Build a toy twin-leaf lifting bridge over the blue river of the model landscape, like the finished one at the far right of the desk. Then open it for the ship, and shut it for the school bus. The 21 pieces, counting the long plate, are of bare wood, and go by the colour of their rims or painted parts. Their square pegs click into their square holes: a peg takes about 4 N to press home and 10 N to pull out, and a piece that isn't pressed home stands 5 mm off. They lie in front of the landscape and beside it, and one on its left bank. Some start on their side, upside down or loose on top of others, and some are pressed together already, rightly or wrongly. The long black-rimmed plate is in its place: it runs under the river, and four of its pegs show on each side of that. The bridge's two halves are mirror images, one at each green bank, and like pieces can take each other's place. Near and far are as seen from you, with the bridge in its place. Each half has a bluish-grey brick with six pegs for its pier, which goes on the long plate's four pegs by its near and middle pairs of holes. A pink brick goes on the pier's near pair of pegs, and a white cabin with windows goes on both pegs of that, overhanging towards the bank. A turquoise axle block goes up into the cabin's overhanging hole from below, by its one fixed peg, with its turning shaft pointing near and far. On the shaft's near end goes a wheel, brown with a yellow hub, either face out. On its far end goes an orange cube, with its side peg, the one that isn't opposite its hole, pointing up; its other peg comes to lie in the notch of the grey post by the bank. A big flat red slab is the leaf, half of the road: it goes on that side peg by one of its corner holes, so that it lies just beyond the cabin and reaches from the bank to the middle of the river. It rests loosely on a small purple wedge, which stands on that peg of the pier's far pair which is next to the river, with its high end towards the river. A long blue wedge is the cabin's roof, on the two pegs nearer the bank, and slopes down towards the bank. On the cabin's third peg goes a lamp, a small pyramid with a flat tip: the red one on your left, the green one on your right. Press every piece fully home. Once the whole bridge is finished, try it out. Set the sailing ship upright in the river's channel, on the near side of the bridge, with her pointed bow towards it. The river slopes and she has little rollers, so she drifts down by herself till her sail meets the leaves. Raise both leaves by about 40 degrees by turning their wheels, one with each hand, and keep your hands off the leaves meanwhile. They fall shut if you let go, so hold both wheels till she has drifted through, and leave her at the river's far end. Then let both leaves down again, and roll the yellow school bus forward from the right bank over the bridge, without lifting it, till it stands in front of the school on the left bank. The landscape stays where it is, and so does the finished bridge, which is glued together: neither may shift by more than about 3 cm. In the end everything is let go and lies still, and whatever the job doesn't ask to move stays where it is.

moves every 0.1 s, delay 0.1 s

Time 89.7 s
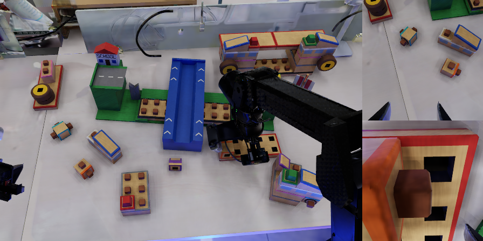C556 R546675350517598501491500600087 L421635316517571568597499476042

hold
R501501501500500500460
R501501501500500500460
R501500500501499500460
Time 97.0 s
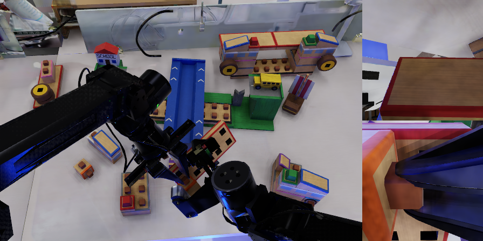C556 R513644328467549581448419527080 L505644312556576466571477566013

R501503499 L501498500
R501503499 L501498500
R501503499 L501498500
R501502499 L501498500
R500502499
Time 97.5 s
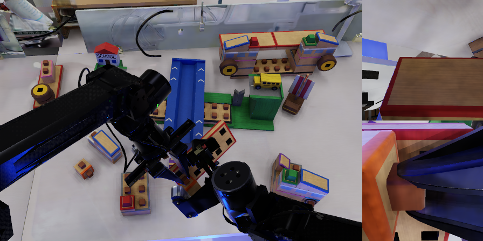C556 R514644328467548581448419527081 L505644312556575466571477567013

hold
hold
hold
R506494488
R511488476499500500500
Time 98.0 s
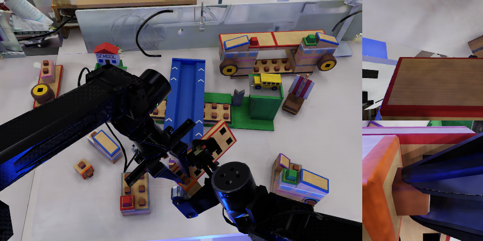C556 R514644326467549581447420527081 L505644312557575466571477567013

R522487475492503506500 L498503506502501499490
R532493479486505510500 L495505512503503498490
R539502485478507515500 L493504514510510495490
R541507489473507519500 L491501512516517493490
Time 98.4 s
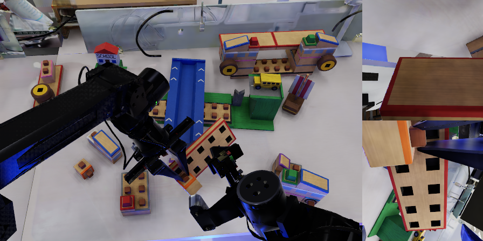C556 R526639319465556575458419541081 L503645316557575467573472563013

R541509490471507521500 L490498510521524491490
R539506489471506523500 L489498510524527490490
R538506489471505523500 L487499510526528490490
R536505488472505523500 L487498511527529490490
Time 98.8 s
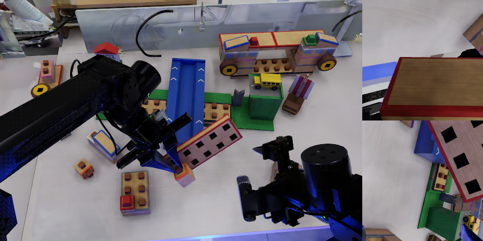C556 R545641318458570558487433573081 L500644319557576469582450528013

R535504487472504524500 L488496511528529489490
R534502487472504524500 L488495510528529489490
R534501488473504525500 L488495510527529489490
R534500488474504525500 L489496511527529489490
